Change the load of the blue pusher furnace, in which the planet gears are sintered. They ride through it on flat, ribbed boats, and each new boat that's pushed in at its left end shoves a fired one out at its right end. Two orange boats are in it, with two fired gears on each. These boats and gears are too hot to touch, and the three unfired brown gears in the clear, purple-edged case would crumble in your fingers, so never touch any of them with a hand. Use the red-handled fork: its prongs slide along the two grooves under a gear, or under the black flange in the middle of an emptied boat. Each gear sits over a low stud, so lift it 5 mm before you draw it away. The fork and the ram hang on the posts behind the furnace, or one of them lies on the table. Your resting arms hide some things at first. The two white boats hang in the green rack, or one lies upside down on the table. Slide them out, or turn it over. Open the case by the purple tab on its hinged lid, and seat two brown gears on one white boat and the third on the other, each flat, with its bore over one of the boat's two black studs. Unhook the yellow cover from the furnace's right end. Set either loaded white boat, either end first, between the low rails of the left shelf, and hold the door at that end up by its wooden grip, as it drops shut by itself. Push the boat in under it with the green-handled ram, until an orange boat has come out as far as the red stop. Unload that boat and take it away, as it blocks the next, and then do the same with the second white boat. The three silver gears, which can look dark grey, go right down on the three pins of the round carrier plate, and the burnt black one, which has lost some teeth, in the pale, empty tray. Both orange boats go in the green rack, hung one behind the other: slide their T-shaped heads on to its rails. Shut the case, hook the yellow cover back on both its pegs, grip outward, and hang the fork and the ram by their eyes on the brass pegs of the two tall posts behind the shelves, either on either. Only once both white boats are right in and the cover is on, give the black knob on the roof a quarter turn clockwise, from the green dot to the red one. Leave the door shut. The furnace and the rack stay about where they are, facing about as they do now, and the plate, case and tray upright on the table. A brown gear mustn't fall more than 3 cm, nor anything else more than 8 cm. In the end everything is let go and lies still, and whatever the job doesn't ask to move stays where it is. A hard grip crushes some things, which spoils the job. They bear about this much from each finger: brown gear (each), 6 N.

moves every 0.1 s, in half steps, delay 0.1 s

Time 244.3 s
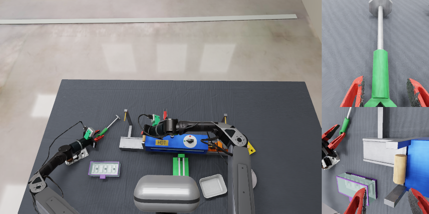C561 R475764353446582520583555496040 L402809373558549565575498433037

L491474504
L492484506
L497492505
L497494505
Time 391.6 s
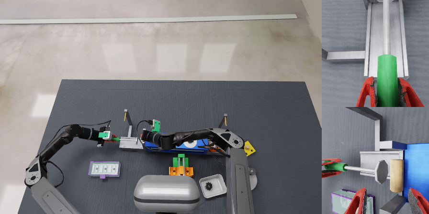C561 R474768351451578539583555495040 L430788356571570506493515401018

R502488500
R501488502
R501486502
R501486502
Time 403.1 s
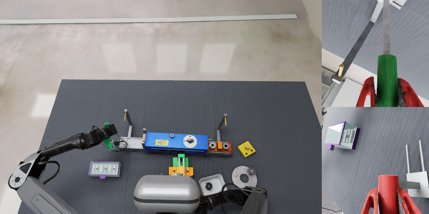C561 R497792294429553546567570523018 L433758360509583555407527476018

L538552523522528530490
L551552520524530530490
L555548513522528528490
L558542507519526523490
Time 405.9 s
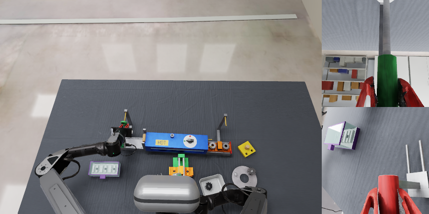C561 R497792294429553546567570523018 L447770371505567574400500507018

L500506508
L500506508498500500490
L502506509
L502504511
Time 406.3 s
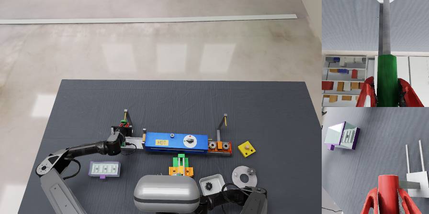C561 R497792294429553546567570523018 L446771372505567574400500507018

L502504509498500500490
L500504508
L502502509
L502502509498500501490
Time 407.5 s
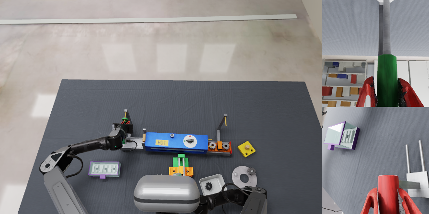C561 R497792294429553546567570523018 L447774377504570571400499507018

L502492511
L502492511
L501498506
L501502504
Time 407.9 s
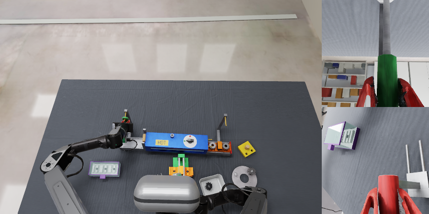C561 R497792294429553546567570523018 L447775378504571571400499507018

L500504502498500500514
L500500502498500500512
L500500500500498500509
hold
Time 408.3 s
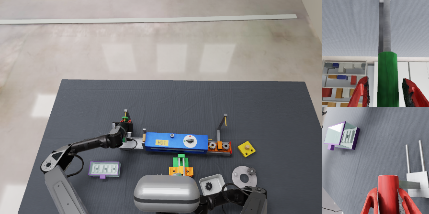C561 R497792294429553546567570523018 L447775379504571571400499507028

hold
hold
L496498491
L494496482
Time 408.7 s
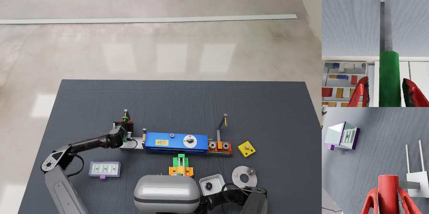C561 R497792294429553546567570523018 L447775379504571571400499507028

L495496485
L493496486
L494494482
L495496485
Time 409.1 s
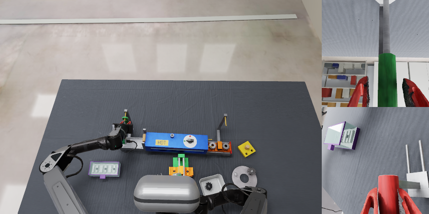C561 R497792294429553546567570523018 L447774376504571570400499507028

L493490484
L494482480
L497480479
L494478480
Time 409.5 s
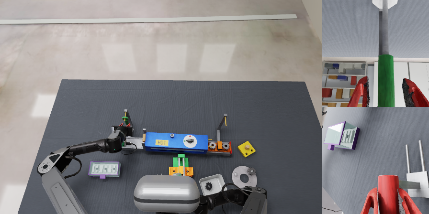C561 R497792294429553546567570523018 L447772371504571570400499507028

L495478478
L494480480
L496486491
L494492499
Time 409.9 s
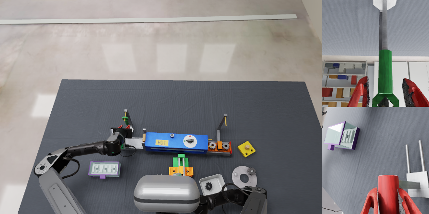C561 R497792294429553546567570523018 L447769368504571570400499507028

L496496501
L496496499
L498496500
L498496500
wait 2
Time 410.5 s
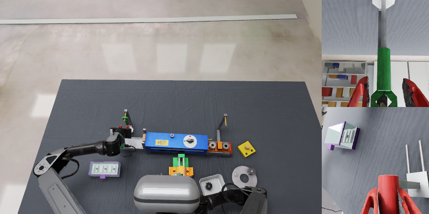C561 R497792294429553546567570523018 L446769368504571571400499506028

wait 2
R501486506
R506452518503496503490
R509412531511492507490
R517394533515490506490
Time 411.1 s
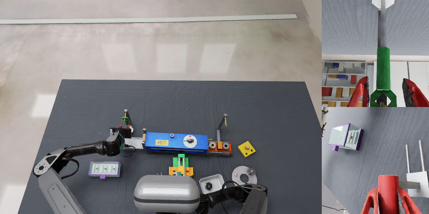C561 R497783296426551544565571526018 L446769368504571571400499506028

R519404523514490503490
R515434514508494500490
R508472508
R503492503
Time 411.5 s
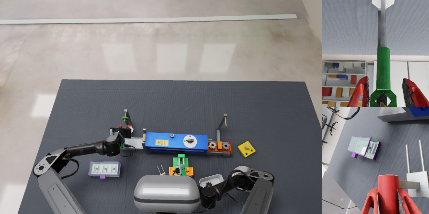C561 R500770299423547544562571533018 L446769368504571571400499506028

R502500500
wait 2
R505504505
R522508513498504501490
R543514526496510501490
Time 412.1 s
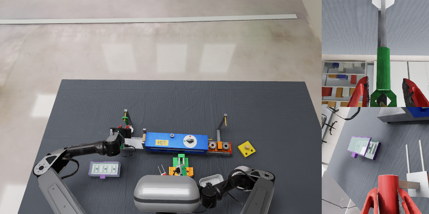C561 R500770299423547544562571533018 L446769368504571571400499506028

R570520543496516499490
R591522550496518499490
R611522552496522499490
R628518552494524499490
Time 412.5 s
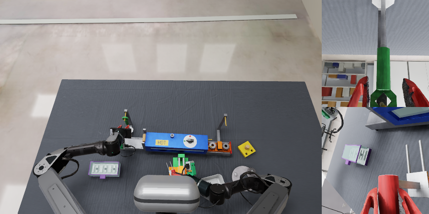C561 R513772306426547548563574524018 L446769368504571571400499506028

R639514547494524499490
R645506540497526497490
R645500529497524495490
R636492517497522497490
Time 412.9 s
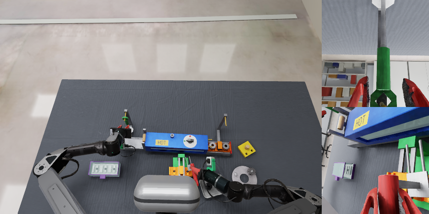C561 R537774313433548556564576512018 L446769368504571571400499506028

R625490510497520497490
R606488504499516498490
R582490502499514498490
R551492502501508496490
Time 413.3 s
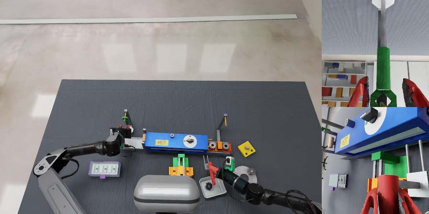C561 R560771313440550562565576501018 L446769368504571571400499506028

R524496503
R505498503
hold
hold
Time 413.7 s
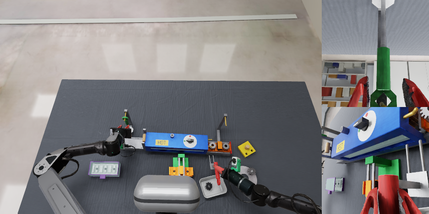C561 R563771314442551564566575500018 L446769368504571571400499506028

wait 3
R525510514500504498490
R581532541501512494490
R633550555501518488490
R630546542501516486490
R568522516500508492490
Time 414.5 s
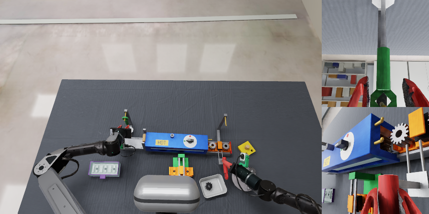C561 R579776322448552568569573497018 L446769368504571571400499506028

R516506500
hold
hold
hold
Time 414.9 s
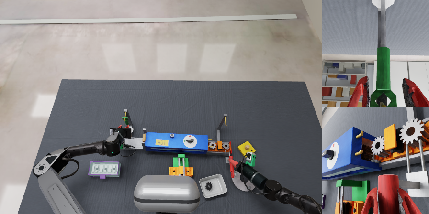C561 R585778323452553570571571495018 L446769368504571571400499506028

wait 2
R497508495
R496514493
R496516493
R495514495
R499512496
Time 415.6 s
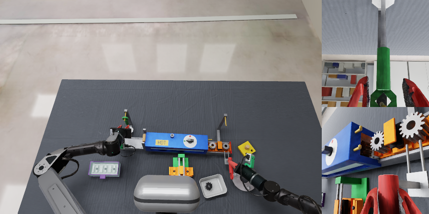C561 R584780321451553569570571496018 L446769368504571571400499506028

R499512494
R499512494
R499512496
R499510498
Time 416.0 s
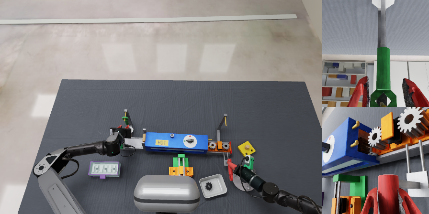C561 R583782320451553569570571496018 L446769368504571571400499506028

R500508498
R502508500
R503508503
R503508505
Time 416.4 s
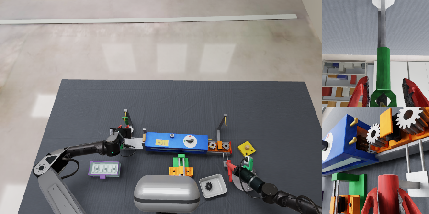C561 R583783320450553569570571496018 L446769368504571571400499506028

R501508504
R501508504
R501508504
R503508505
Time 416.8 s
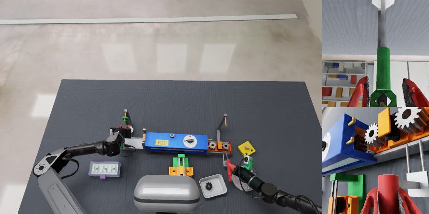C561 R583785320450553569570571496018 L446769368504571571400499506028

R503506505
R503504507
R500502508
R500502510
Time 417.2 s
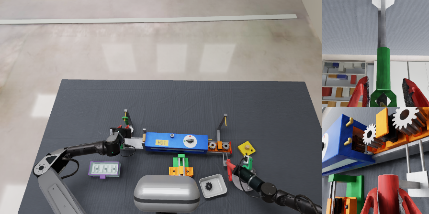C561 R583786321451553569570571496018 L446769368504571571400499506028

R501502506
R503500507
R501500504
R501498504
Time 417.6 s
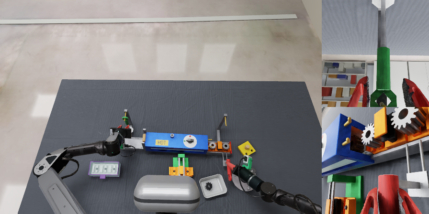C561 R583786321451553569570571495018 L446769368504571571400499506028

hold
R501498504
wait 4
R504504501
R505506503
R505508503
R503508503500502500490
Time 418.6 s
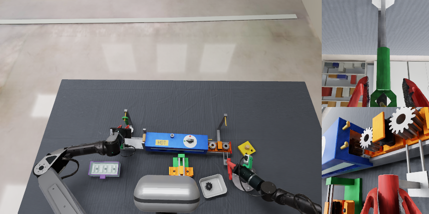C561 R584786322452553569571571495018 L446769368504571571400499506028

R501504506
R498500510
R500500510
R499498512
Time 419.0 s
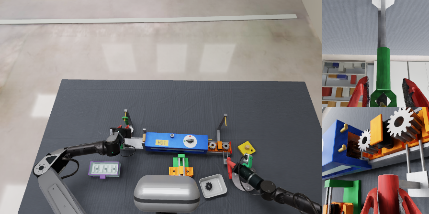C561 R585787324452553570571571495018 L446769368504571571400499506028

R499500512
R499500512
R499500514
R500498518
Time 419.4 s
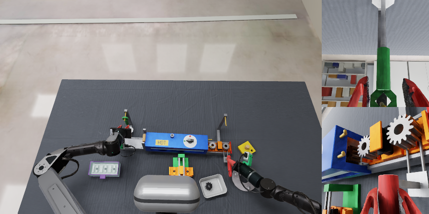C561 R585787326452553570571570494018 L446769368504571571400499506028

R498498518
R498498516
R498500516
R498500516
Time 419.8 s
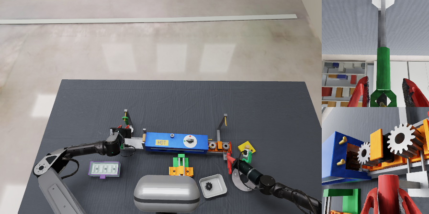C561 R585787330453553570571570494018 L446769368504571571400499506028

R498500510
R498498508
R500498508
R500498510
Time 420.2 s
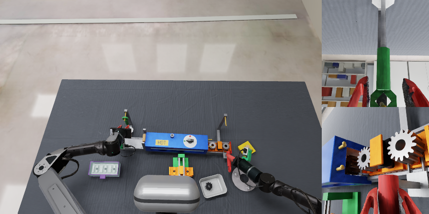C561 R585787332453553570571570494018 L446769368504571571400499506028

R498500510
R498500510
R499500506
hold
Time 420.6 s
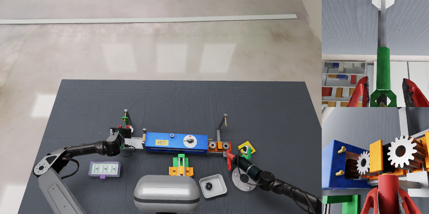C561 R585787334453553570571570494018 L446769368504571571400499506028

hold
hold
hold
hold
R500490498
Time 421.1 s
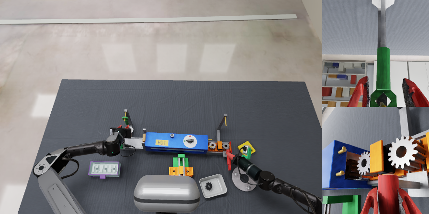C561 R585787334452553570571571494018 L446769368504571571400499506028

R502482499
R500478498
R500478498
R500482500
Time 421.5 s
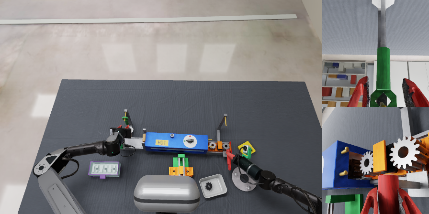C561 R585785334452554569570571493018 L446769368504571571400499506028

R500488500
R500492500
R500494500
R500494500
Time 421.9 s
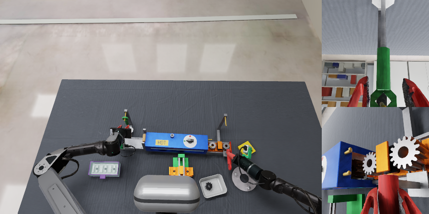C561 R585784334452554569570571493018 L446769368504571571400499506028

R500494500
R500494500
hold
hold
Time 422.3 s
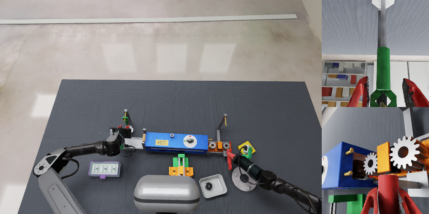C561 R585783334452553570570571494018 L446769368504571571400499506028

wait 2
R498498489
R499496479
R499498469
R499502467
